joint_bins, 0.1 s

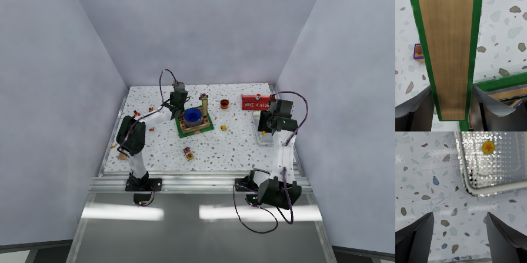R joints -15 58 62 -55 -5 -6, 243 -356 205, 63 -9 -77, -13 -99 1, 51. L joints -32 108 79 -7 -40 -9, 473 136 151, 87 22 -44, 12 -96 -23, 32. Camera -208 -47 932, 51 5 -86, 1 -100 -5

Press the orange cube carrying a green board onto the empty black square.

128 128 128 128 128 128 154 121 125 114 159 116 132 2
